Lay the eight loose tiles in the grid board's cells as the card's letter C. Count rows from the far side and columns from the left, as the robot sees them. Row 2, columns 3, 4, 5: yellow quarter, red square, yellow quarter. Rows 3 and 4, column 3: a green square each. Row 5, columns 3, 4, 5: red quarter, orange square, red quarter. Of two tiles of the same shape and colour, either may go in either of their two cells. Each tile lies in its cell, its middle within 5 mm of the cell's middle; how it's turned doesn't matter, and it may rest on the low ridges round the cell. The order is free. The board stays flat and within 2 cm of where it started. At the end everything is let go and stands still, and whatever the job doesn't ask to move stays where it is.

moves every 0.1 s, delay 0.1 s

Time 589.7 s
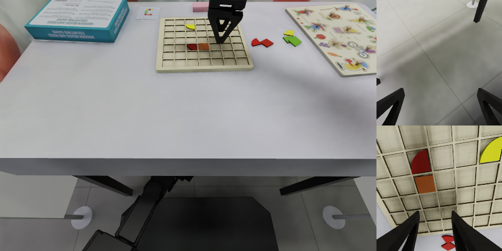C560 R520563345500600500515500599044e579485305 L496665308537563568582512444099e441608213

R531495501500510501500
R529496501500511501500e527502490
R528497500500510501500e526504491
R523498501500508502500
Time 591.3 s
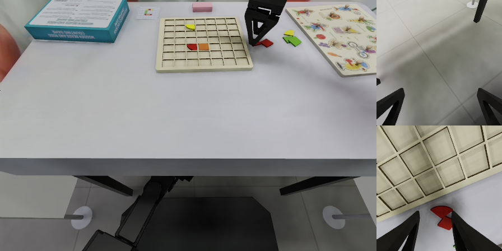C560 R541566348500600499542501591044e595487300 L496665308537563568582512444099e441608213

R503498503
R503496504
R503495504
R503496503
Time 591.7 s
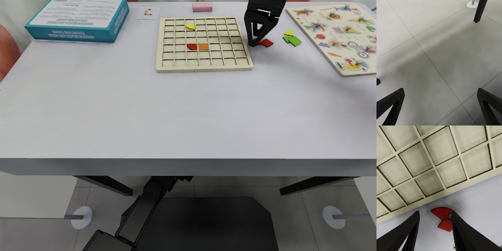C560 R541566348500600499542501591044e595488300 L496665308537563568582512444099e441608213

R503497502
R501498502
hold
hold
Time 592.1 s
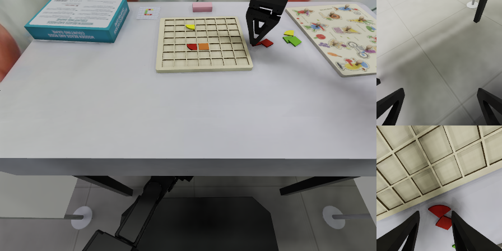C560 R542566348499600500543501590044e596488300 L496665308537563568582512444099e441608213

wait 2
R502500502
R504500504
R503503503
R502506501
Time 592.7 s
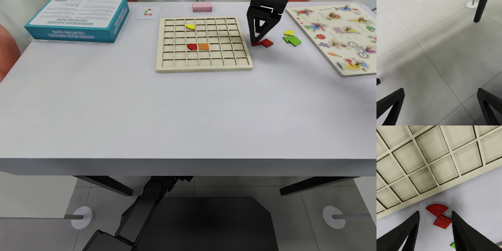C560 R542565349500600500543500590044e596488300 L496665308537563568582512444099e441608213

R501506499
R501506498
R500504499
R500504499
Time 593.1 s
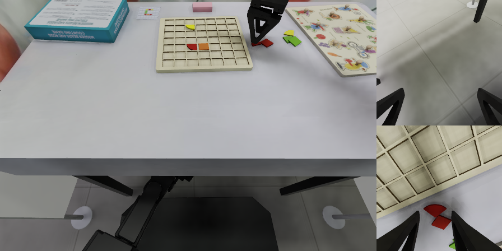C560 R543566350500600500543500590044e596489300 L496665308537563568582512444099e441608213

R500504499
R500504498
R500503498
R500502499
R500502499
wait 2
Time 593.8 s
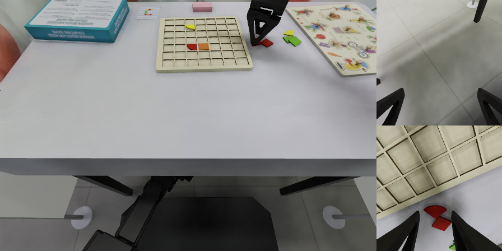C560 R543566350500600500543500590044e596489300 L496665308537563568582512444099e441608213

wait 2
R500504499
R500508498
R501510498
R501510497
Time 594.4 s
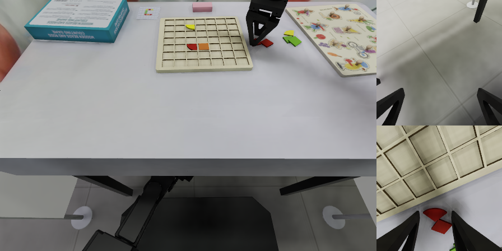C560 R542568350499600500543500590044e596490300 L496665308537563568582512444099e441608213

R501507498
R501506498
R502505498500500499484
R501505498499500499484
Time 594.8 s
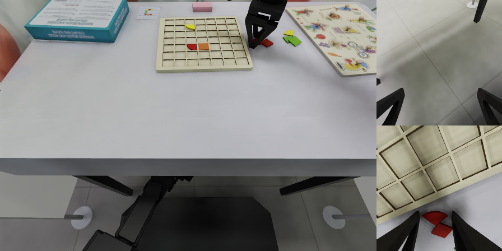C560 R542569350498600501543500590040e596490301 L496665308537563568582512444099e441608213

R502505497499499498491
R501505497499499499495e502506501
R501505497499499499495e502506501
R501506496499500500495
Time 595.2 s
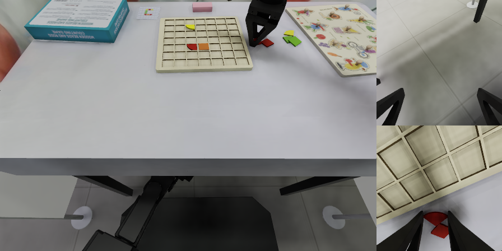C560 R542569350499600501543499590033e596491301 L496665308537563568582512444099e441608213

R501494497499500499505
R501482497
R500476498
R498471502
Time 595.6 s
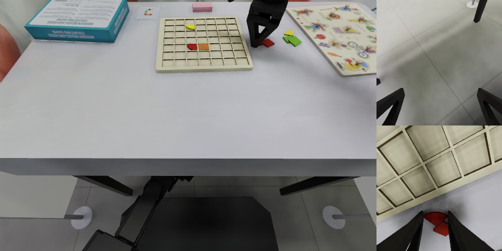C560 R543568349501600499543501590033e596491301 L496665308537563568582512444099e441608213

R484475498502504501500
R468480493502509502500
R463485488501505501500
R455487486501502501500
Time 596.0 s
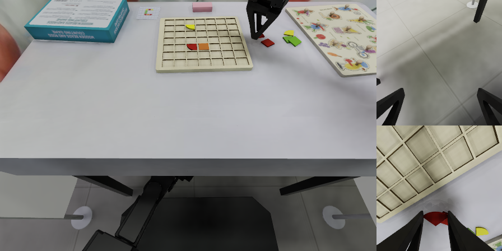C560 R541564349501600499555500584033e595488300 L496665308537563568582512444099e441608213

R455489487501505501500
R459489488501504501500e473486505
R463490488501502501500e475486504
R472491491502502499500
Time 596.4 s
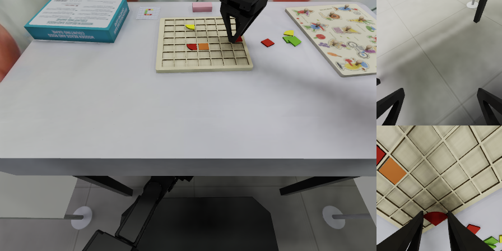C560 R527563345499600499564501577033e587486303 L496665308537563568582512444099e441608213

R477496491500501500500
R479497491500501500500
R481497492
R482496491500499500500
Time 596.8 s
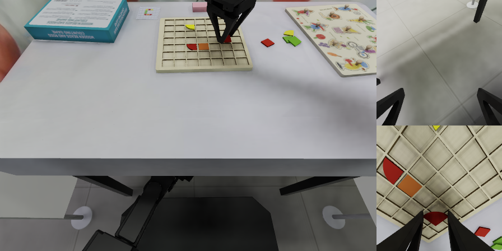C560 R521563344500600500568500573033e582484304 L496665308537563568582512444099e441608213

R484495492
R485495493500498501500
R488497496
R490499498
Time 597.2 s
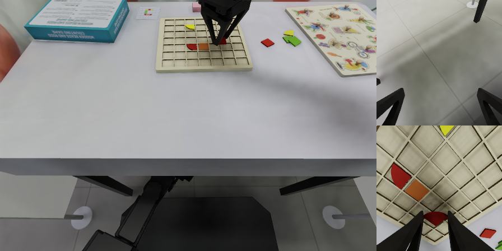C560 R519563343501600500570499572033e579484305 L496665308537563568582512444099e441608213

R491501499
R491500499
R492497500
R493495501
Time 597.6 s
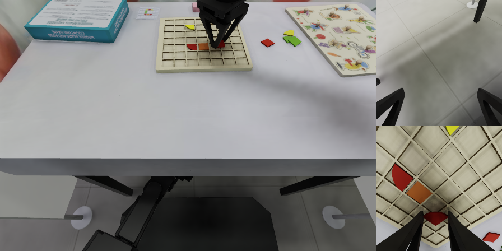C560 R518565342500600499569500572033e579485305 L496665308537563568582512444099e441608213

R493495501
R493495501
R493495500
R494496500
R496496501
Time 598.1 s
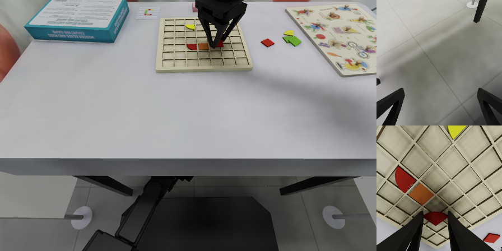C560 R517564342500600499569500573033e578485305 L496665308537563568582512444099e441608213

R498497501
R499497501
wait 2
R499502502
R498504504
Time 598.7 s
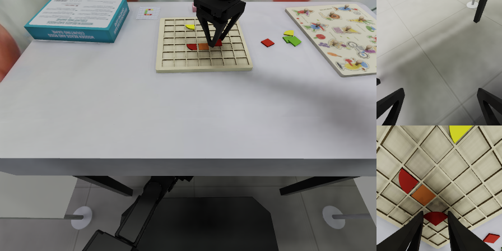C560 R516564343500600500568500573033e578485305 L496665308537563568582512444099e441608213

R498504504
R500506502
R501509501
R501508500
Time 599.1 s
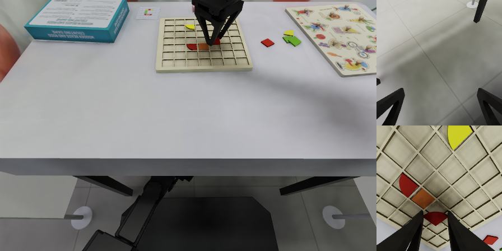C560 R515564344499600500568501573033e577485306 L496665308537563568582512444099e441608213

R501506500
R502505500
R502504500
R502504500
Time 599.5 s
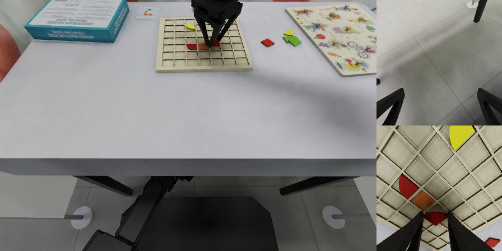C560 R515565344499600500568501573033e577486306 L496665308537563568582512444099e441608213

R502504500
R501503500
R501502500
hold
